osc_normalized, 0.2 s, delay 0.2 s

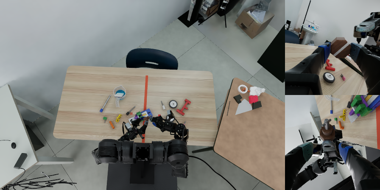R 193 -56 227, 35 80 -48, -25 -41 -88, 44. L 205 -10 202, 65 -65 39, -76 -50 41, 32. Camera -41 -6 1324, 35 1 -94, 2 -100 -1

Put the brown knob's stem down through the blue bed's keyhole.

[0.013, -0.063, -0.006, -0.079, -0.060, 0.000, 0.04, 0.046, -0.016, -0.028, 0.155, 0.146, 0.007, 1.00]
